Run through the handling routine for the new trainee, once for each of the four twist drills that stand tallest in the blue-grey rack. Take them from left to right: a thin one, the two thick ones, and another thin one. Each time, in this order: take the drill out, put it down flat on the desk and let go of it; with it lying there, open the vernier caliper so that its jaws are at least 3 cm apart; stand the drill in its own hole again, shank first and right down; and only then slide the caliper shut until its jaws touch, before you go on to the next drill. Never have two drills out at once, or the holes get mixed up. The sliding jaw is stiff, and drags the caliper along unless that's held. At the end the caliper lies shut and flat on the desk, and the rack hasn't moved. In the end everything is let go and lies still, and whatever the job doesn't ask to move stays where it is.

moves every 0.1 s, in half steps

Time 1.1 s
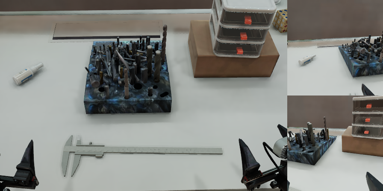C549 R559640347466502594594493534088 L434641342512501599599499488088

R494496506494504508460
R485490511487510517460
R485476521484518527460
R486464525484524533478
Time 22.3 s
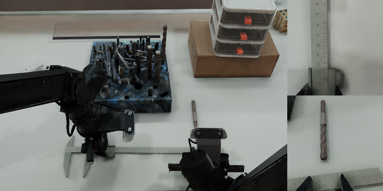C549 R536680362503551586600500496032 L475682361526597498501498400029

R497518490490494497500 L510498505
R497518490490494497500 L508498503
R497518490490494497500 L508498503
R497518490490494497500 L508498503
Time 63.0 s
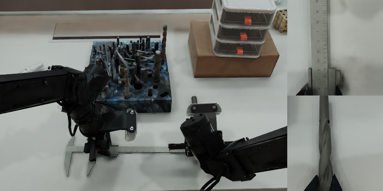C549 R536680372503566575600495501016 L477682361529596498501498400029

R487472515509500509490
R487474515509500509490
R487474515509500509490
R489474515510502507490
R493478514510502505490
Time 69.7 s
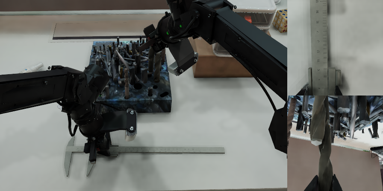C549 R503633411459568560424510436016 L477682361529596498501498400029

R494502494498496504490
R494502494496494504490
R494500494
R498500496
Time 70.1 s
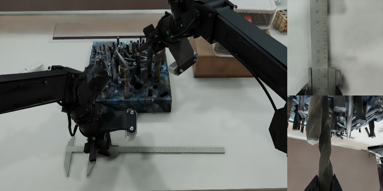C549 R503632411456568559425509434016 L477682361529596498501498400029

hold
hold
hold
hold
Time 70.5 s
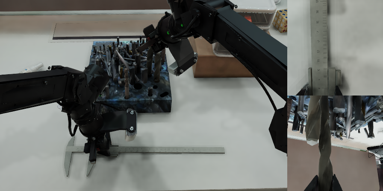C549 R503632411456568558425508434016 L477682361529596498501498400029

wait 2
R502506500
R502508500500498498490
R500508500502496498490
R500508498502494500490
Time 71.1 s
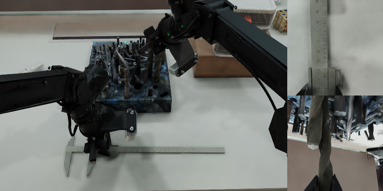C549 R503634411456569557426509433016 L477682361529596498501498400029

R500508498
R500500500502496500490
R500496500504496500490
R500498500502494500490
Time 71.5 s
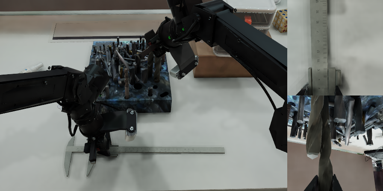C549 R503636410455569556428509431016 L477682361529596498501498400029

R500500500
R500500500502496500490
R498502500
R498504500502496500490
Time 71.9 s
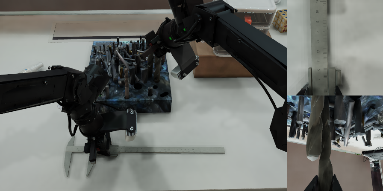C549 R503637410453569555430509429016 L477682361529596498501498400029

R500504500
R500504500502496500490
R500504502
R500506502
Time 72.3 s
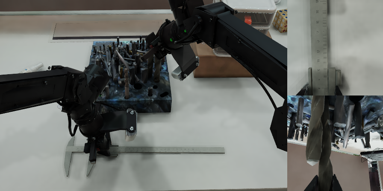C549 R503638410452569554432509428016 L477682361529596498501498400029

R498508506496500500490
R497510510494500500490
R499512510490500499490
R500510506492500499490
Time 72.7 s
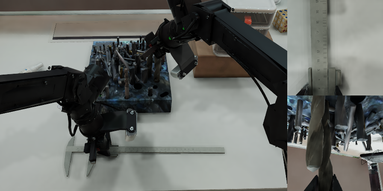C549 R503640412452571551432507427016 L477682361528596498501498400029

R502510506492500499490
R499510508492500499490
R499512508490502499490
R500510506492502499490
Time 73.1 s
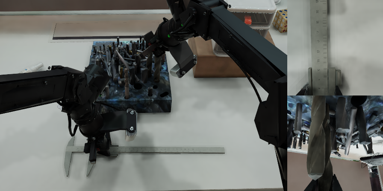C549 R502641414453574548432504427016 L477682361528596498500498400029

R502512504494502500490
R502514504494502500490
R500514506
R500514504494500500490
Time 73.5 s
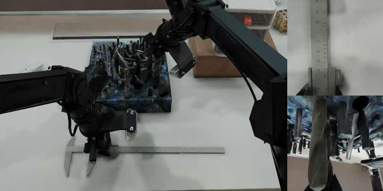C549 R502644415453576545432502427016 L477682361528596498500498400029

R500514504
R502514502
R500514502496502500490
R498512502
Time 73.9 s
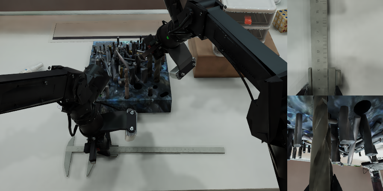C549 R502646415453577544432501427016 L477682361528596498500498400029

R500508502
hold
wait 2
R500502500500500500519
R500502500500500500519
